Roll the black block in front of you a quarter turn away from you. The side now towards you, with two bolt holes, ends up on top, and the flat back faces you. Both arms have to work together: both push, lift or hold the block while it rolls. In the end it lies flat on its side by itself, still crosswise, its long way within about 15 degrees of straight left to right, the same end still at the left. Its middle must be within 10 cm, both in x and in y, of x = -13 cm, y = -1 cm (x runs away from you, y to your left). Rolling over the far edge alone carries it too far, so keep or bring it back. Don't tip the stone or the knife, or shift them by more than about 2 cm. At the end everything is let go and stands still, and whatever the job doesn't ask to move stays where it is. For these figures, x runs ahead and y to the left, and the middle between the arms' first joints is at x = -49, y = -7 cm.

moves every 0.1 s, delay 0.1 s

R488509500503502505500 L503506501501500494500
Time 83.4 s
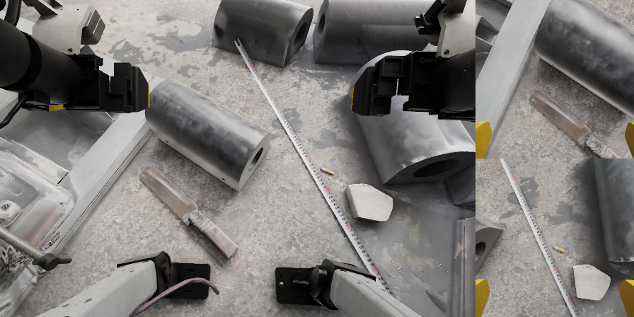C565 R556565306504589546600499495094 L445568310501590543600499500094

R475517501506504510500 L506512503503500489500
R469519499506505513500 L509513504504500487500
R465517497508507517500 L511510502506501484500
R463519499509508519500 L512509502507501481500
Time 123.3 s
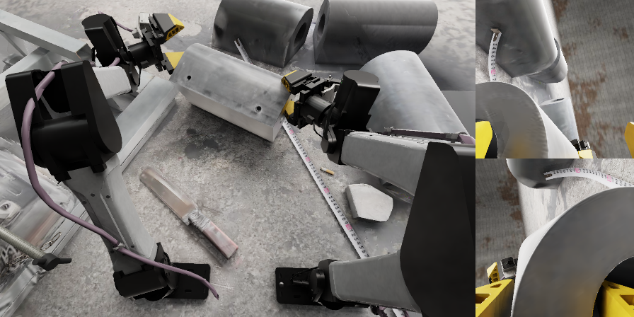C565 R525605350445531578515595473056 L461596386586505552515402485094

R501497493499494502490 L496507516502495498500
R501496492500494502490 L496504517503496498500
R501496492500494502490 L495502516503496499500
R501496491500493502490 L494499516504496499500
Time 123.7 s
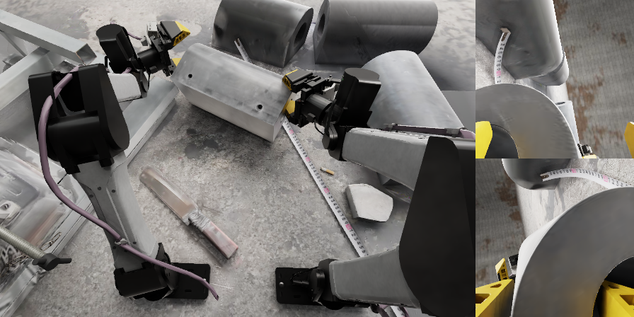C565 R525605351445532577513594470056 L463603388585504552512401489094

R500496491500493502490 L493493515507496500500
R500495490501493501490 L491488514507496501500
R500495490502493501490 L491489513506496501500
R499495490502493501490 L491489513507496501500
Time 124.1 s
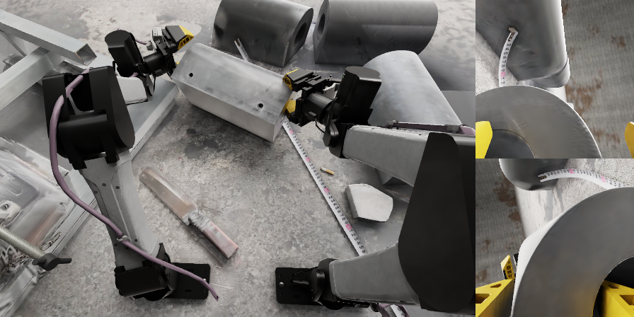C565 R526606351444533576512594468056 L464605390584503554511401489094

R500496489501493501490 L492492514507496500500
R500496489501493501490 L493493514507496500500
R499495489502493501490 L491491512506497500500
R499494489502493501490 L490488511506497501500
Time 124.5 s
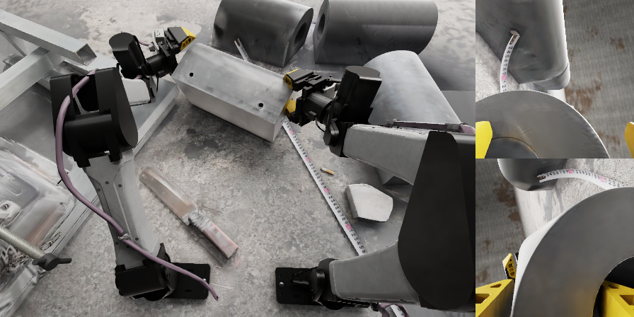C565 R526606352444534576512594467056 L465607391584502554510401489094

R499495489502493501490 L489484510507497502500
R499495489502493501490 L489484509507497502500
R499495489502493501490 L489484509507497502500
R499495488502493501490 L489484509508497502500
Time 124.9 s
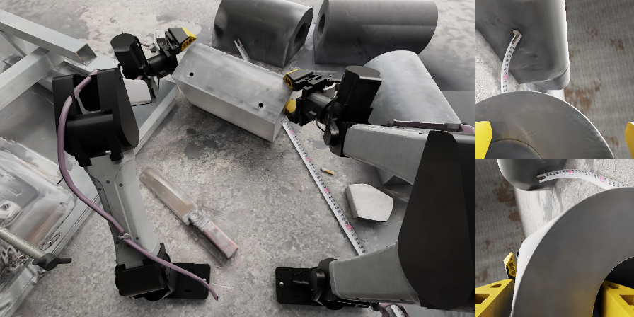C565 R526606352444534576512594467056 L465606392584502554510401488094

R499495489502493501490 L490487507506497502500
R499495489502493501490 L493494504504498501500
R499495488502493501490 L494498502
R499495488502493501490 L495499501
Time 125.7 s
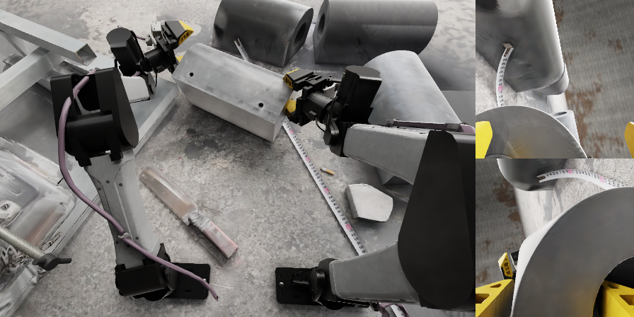C565 R526606352444534576512594467056 L463603394583500556511402484094

R499495488502493501490
R499495488502493501490
R499495488502493501490
R499495488502493501490 L503501496500503500500
R499495488502493501490 L505502492500506500500
R499495488502493501490 L504503492500505500500
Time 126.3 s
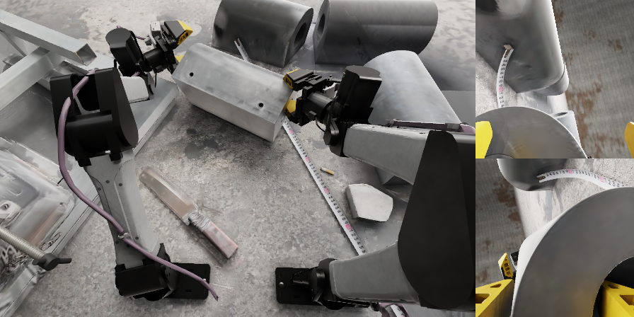C565 R526606352444534576512594467056 L463603394583500556512402482094

R499495488502493501490 L505504490499507500500
R499495488502493501490 L506506489498507500500
R499495488502493501490 L506507488498508500500
R499495488502493501490 L506507487498508499500
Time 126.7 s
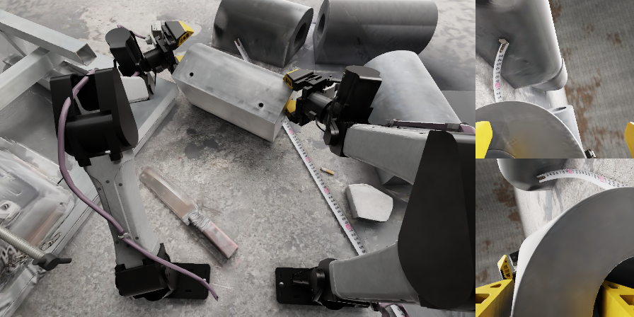C565 R526606352444534576512594467056 L465602392585499552511403481094

R499495488502493501490 L507507487498508499500
R499495488502493501490 L507509487496508499500
R499495488502493501490 L505510489495507499500
R499495488502493501490 L504510491495505499500
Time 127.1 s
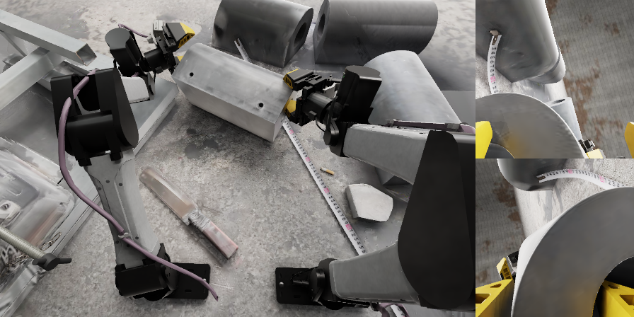C565 R526606352444534576512594467056 L466602390588499547511403477094

R499495488502493501490 L503510493495504498500
R499495488502493501490 L503509494495503498500
R499495488502493501490 L502509495494503498500
R499495488502493501490 L502508495494502498500
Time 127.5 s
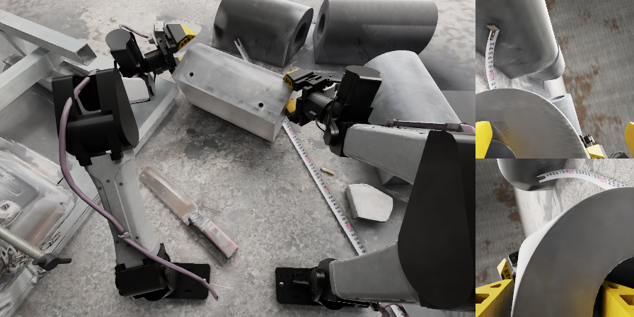C565 R526606352444534576512594467056 L466602389589499546510403477094

R499495488502493501490 L502508496495502499500
R499495488502493501490 L501507497496501499500
R499495488502493501490 L501505497
R499495488502493501490 L501503498
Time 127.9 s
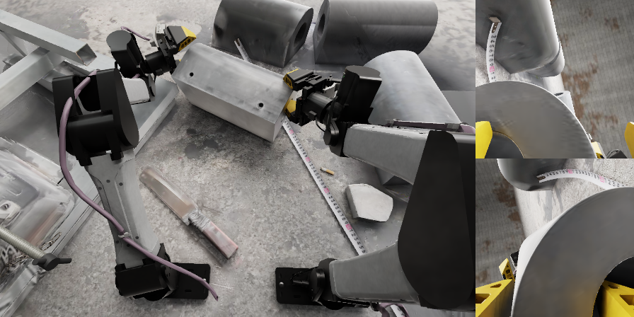C565 R526606352444534576512594467056 L467604388590499544509402481094

R499495488502493501490
R499495488502493501490
R499495488502493501490
R499495488502493501490
R499495488502493501490 L501499498501502500491
R499495488502493501490 L503498495501505500491
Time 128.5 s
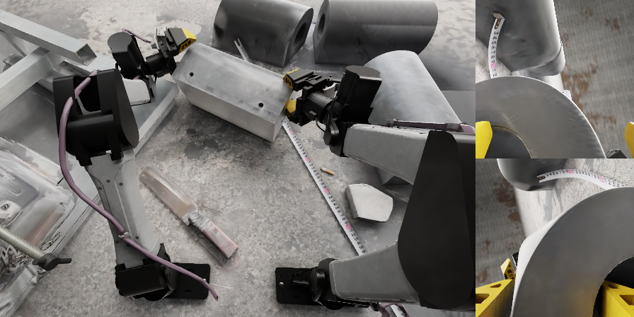C565 R526606352444534576512594467056 L467604388590499544509402481090

R499495488502493501490 L503499493500506500493
R499495488502493501490 L504499492500507500500
R499495488502493501490 L504497492501507500500
R499495488502493501490 L503497494500505500500
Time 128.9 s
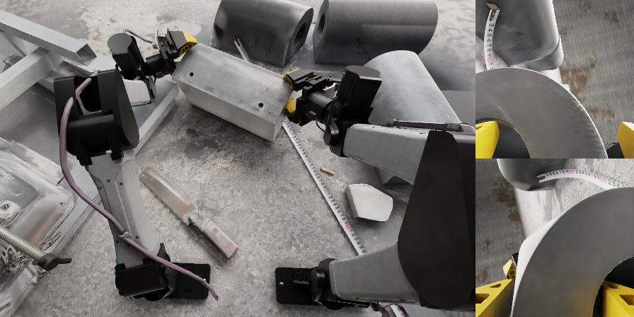C565 R526606352444534576512594467056 L468604385592499539507402480084

R499495488502493501490 L502498498499503500500
R499495488502493501490 L501498500
R499495488502493501490 L501497501
R499495488502493501490 L501497501
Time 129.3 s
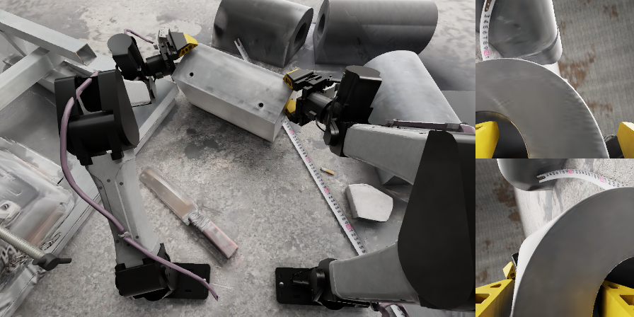C565 R526606352444534576512594467056 L468605384593499537507402481084

R499495488502493501490 L500497501
R499495488502493501490 L500496501
R499495488502493501490 L500496501
R499495488502493501490 L500496502
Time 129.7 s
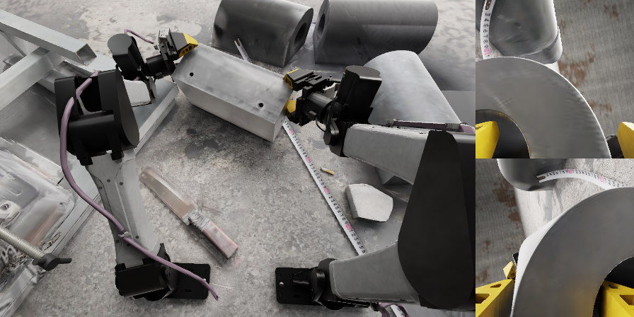C565 R526606352444534576512594467056 L468605384593499537506402482084

R499495488502493501490 L500496502
R499495488502493501490 L500496501
R499495488502493501490 L500498501
R499495488502493501490
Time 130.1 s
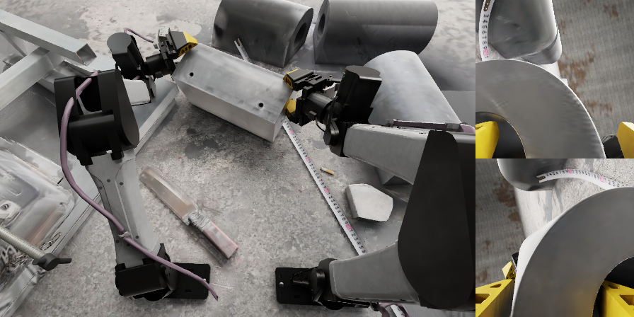C565 R526606352444534576512594467056 L468604385593499536507402481084

R499495488502493501490
R499495488502493501490
R499495488502493501490
R499495488502493501490
R499495488502493501490 L501500499501501500494
R499495488502493501490 L501500498501502500494
R499495488502493501490 L501499498501502500489
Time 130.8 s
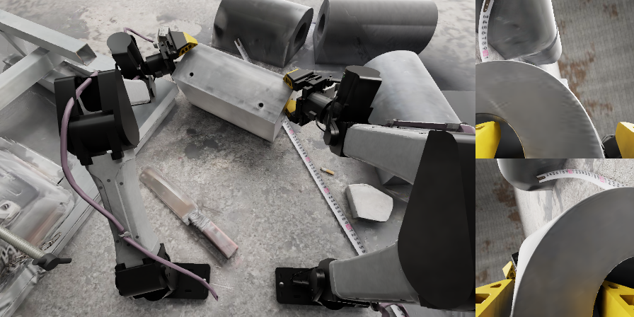C565 R526606352444534576512594467056 L468604385593499536507402480078

R499495488502493501490 L502498498500502500489
R499495488502493501490 L501497499500501500489
R499495488502493501490 L501496499500500500489
R499495488502493501490 L501495500500500500489
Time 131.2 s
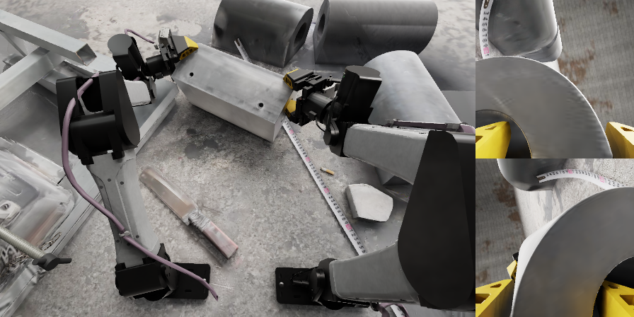C565 R526606352444534576512594467056 L468605384594499535506402481064

R499495488502493501490 L501495500501500500489
R499495488502493501490 L501495499501500500494
R499495488502493501490 L501495499501500500494
R499495488502493501490 L501495499501500500494
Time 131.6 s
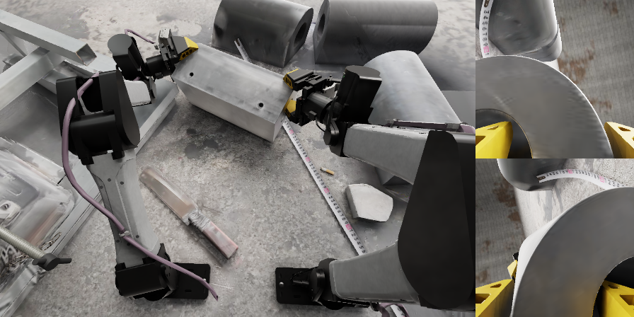C565 R526606352444534576512594467056 L468605384594499535506402481063

R499495488502493501490 L501495499501500500504
R499495488502493501490 L501496499
R499495488502493501490 L501496499
R499495488502493501490 L501496499
R499495488502493501490 L500496500
R499495488502493501490 L500496500
R499495488502493501490 L500496500
R499495488502493501490 L500496500
R499495488502493501490 L500496500
R499495488502493501490 L500496500
R501496489500494502490 L498498500500501501500
R503497490499495503490 L495499500498501501500
R505497494497495505490 L495500500496502502500
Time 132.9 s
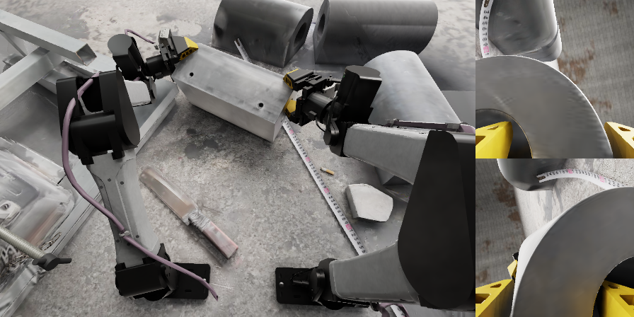C565 R526606352444534576511594467056 L468605384594500535506402482063

R506499496494495506490 L493501501494503502500
R506499498493495507490 L494502500493503502500
R506499499493494507490 L494502498492504501504
R500500500500500500490 L500500500500500500504
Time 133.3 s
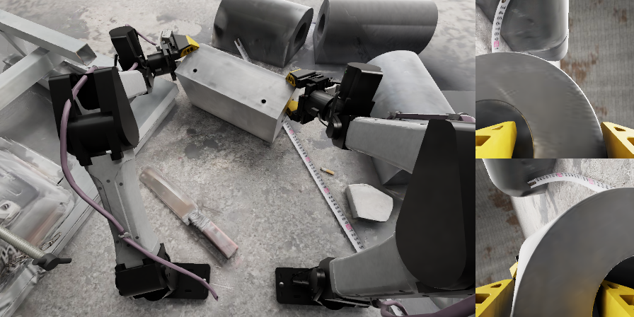C565 R528609354444538573504590456056 L468607387593507535507400500057

R500500500500500500490 L500500500500500500500
R496493494505497496490 L501504497492501497504
R495492494505497496490 L501501498493501498500
R495492494505497495490 L501498498498502499504
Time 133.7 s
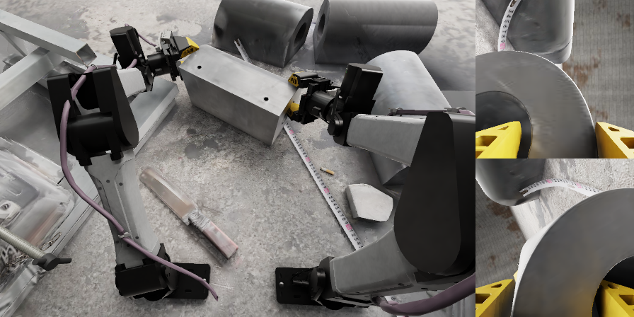C565 R529611354445540573499587451055 L468608387593507537508400498051

R495492494505496495490 L501498498498502499500
R496493495504497496490 L501499499496502499500
R497495496503497497490 L501500499494502499500
R498496497501497498490 L501501500493502499500
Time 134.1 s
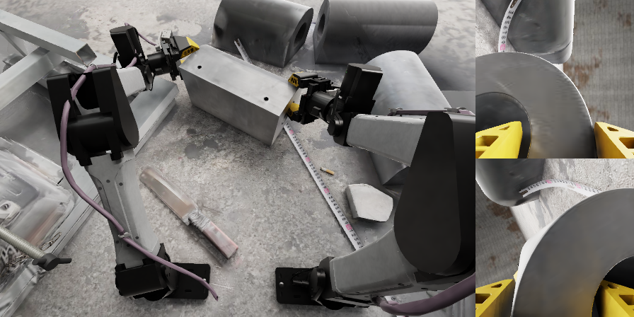C565 R530611354445540573498587451055 L468608388593508537509400498049

R499498498500498499490 L501502501492501499500
R500499499499498500490 L501503502491501499500
R500501499498498501490 L501504502490501499504
R501503500496499503490 L501505502492502499500
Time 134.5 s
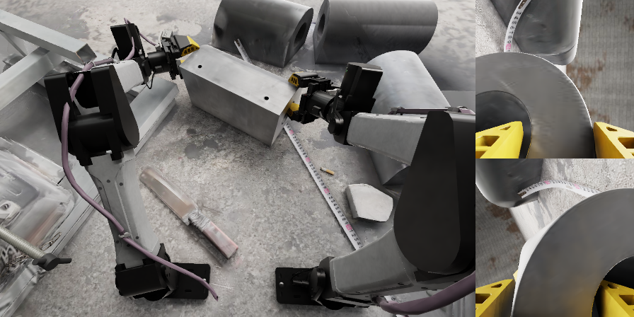C565 R530611355445542572498586449055 L467608389592513538511401507047

R502506501495499504490 L502506502493503499500
R503508501494500505490 L502508502492503498504
R503510502492500506490 L502509502493502498500
R503510501492500506490 L502510501494502498500
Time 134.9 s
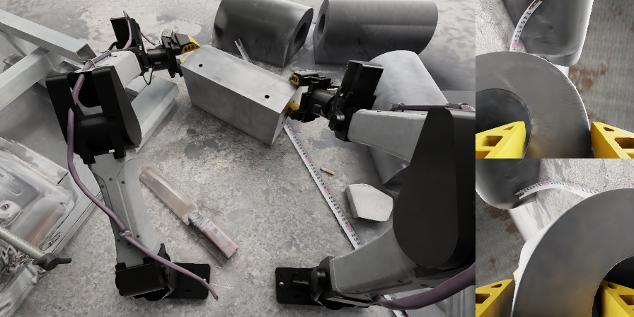C565 R530612356444543571496584446055 L467608390591517537513402513044

R503512502491501507490 L502512501492502499504
R504514502490501507490 L502513501491502498500
R503514501491502507490 L501513501492502498500
R502513500492502506490 L500514499494502497500
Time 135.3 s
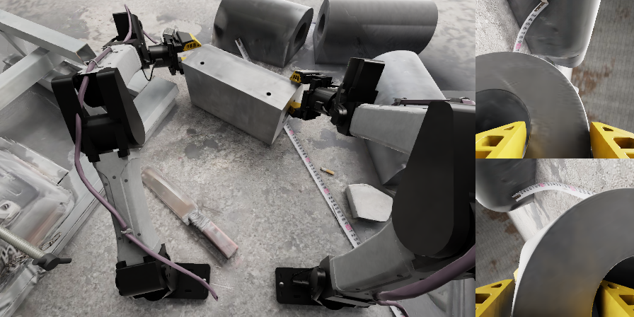C565 R531612357443544569494582443055 L468609391591521536515403517044

R502514498493502505490 L499513497495502496500
R501514498493501505490 L499513497495502496500
R501514498493502505490 L499513497495502496500
R501514498493502505490 L499513497495502496500
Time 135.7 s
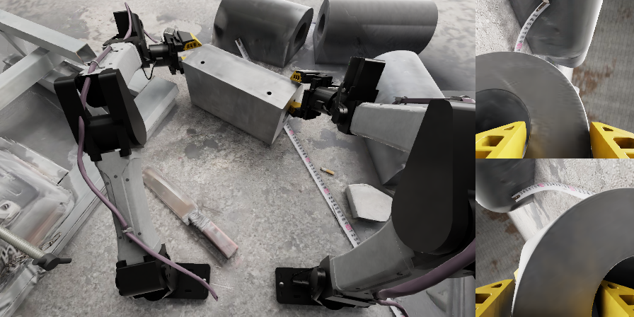C565 R531612357442544569493582443055 L468609391591521536515403518044

R501513498494502504490 L499513497496502496500
R502513497494502503490 L499513496496501496500
R502513497494502503490 L499512496496501497500
R502512498494502502490 L499512496496501497500
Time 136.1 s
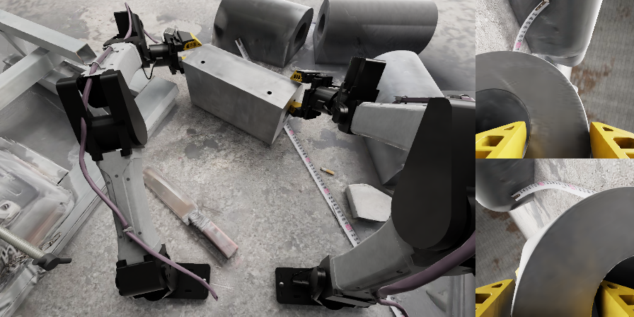C565 R531612357441543568492581442055 L468609392592520535514403518044

R501511497495502502490 L499512496496501498500
R502511498495503501490 L499512496496501498500
R502511498495503501490 L499511497497500499500
R503511498495503501490 L499511497497500499500
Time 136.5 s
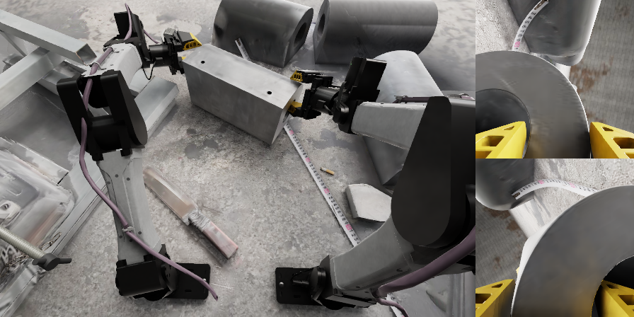C565 R531612357440542568492581442055 L468609392592519534513403518044

R502511498495503500490 L499512497496500499500
R502511498495503500490 L499512497496500499500
R503511498495503500490 L499511497496500499500
R503511498495503500490 L499511497497500499500
R503511498495503500490 L499511497497500499500
R503511498495503500490 L499511497496500499500
R503511498495503500540 L500512497496500499537
R503510498495503500540 L500511498497500499537
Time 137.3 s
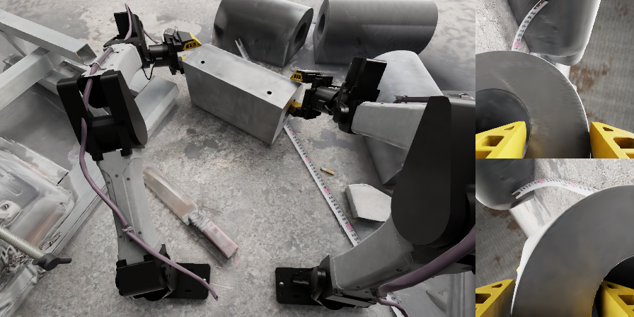C565 R531615356440545566488577437072 L468610391593517533511403520061

R504502499501501497522 L500508501499499502519
R500500500500500500500 L500500500500500500500
R500500500500500500500 L500500500
R500498501
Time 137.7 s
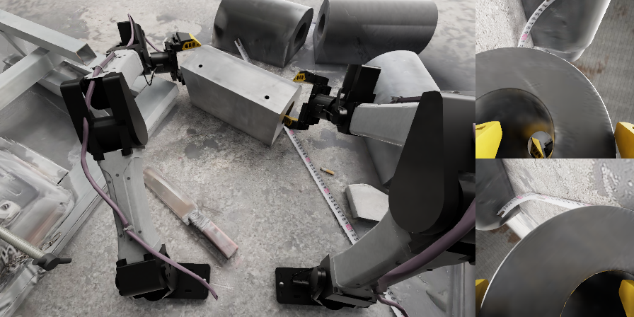C565 R532620355442549565478568430093 L468613390593516532509403523080

R499498501504497497500
R498497501505496495500
R497497501506495494500
R497496501507495494500 L502500501
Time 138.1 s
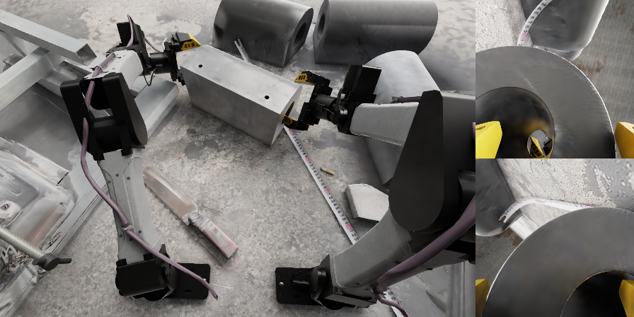C565 R533620355442549565475565428093 L468613390594516531508403523080

R497496501507495494500
R501495497507494492500 L502498502502500502500
R505493493507493491500 L503497503503500502500
R510490489508492488500 L504495504505501503500
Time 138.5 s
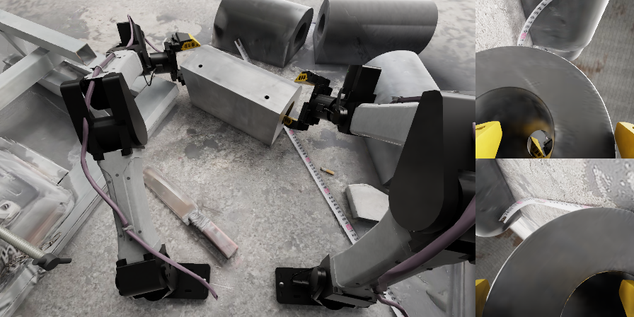C565 R533621354441550563475564427094 L468613390594516531508403523080

R513485487510490486500 L505493505507501504500
R517478484513489483500 L504491507510501504500
R518471481514488483500 L504490507511501505500
R500500500500500500500 L500500500500500500500
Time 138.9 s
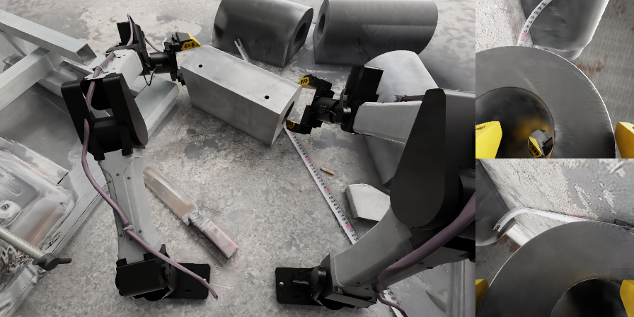C565 R536623353444556561475559423094 L468613390594516531509403522080

R500500500500500500500 L500500500500500500500
R490504508
R490489505505496499500 L502500501
R490480508510493497500 L502500501
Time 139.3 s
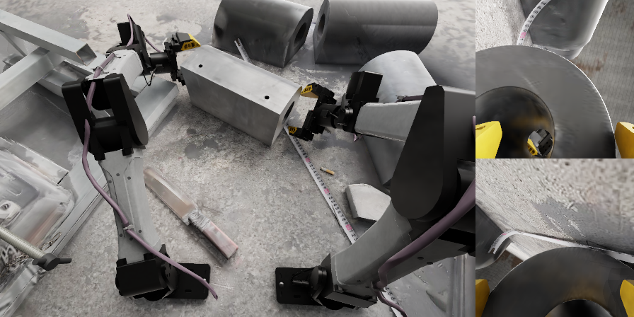C565 R538630351447561559467549419094 L468613389594515531508403523080

R490475508513492497500 L502500501
R491474508513491496500 L502500501
R491474508513491496500
R491473508514491496500
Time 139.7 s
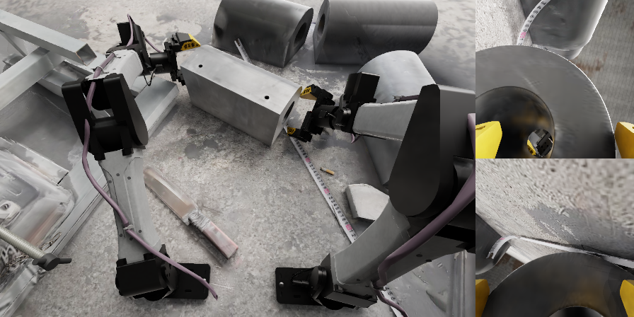C565 R538630351447562559467548419094 L468613389594515531508403523080

R491474508514491496500
R491475507513491497500
R491477505511492498500
R491477505510492499500
R491478504509493500500
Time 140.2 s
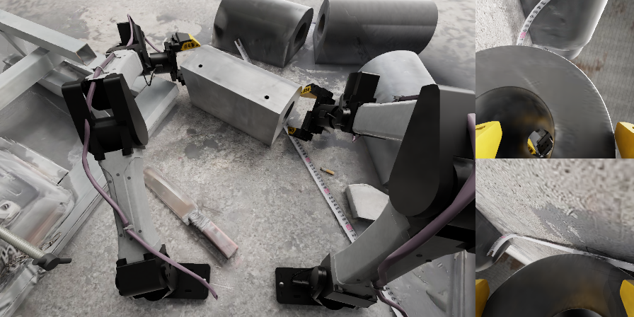C565 R538629352448561560470553421094 L468613389594515531508403523080

R491480503507494501500
R492490501503496502500
R498501500
R507511500496503500500
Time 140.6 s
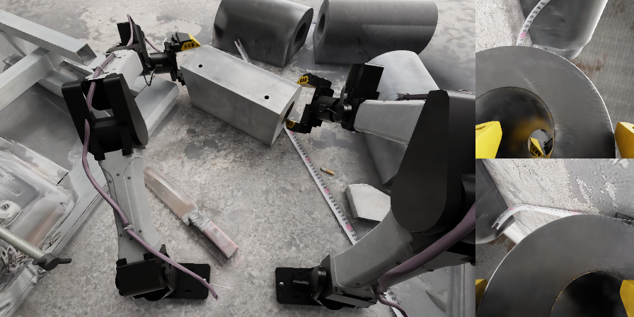C565 R534621353442553561477562425094 L468613389594515531508403522080

R509514500495505499500
R509513500495505499500
R513511497495504498500 L501498501502500501500
R516509493496502496500 L502495502503500502500
R519505489497501494500 L502493503504500502500
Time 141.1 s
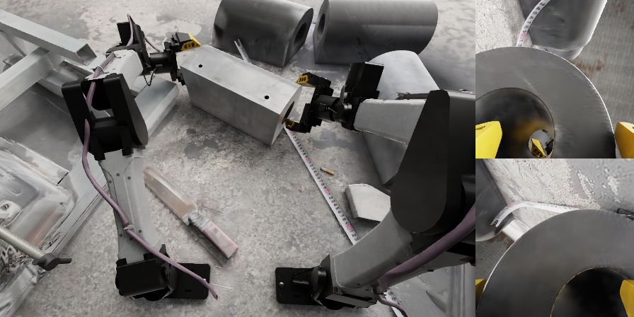C565 R534621353442554560478561424094 L467613390594515531509403521080

R522502486499500493500 L503490504506501502500
R524495482500498491500 L504489505507501503500
R523489480501496489500 L504488505507501503500
R520483482503495487500 L504488505507501502500
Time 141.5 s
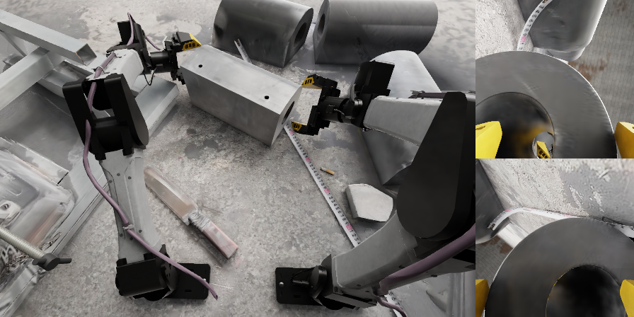C565 R539620348443559557483559421094 L468613390593517531512402518080

R517480487505494487500 L503488504507501501500
R517476494508495487500 L502488504506502501500
R517476498508496487500 L502488502504502500500
R515480499507497488500 L501488503506502500500
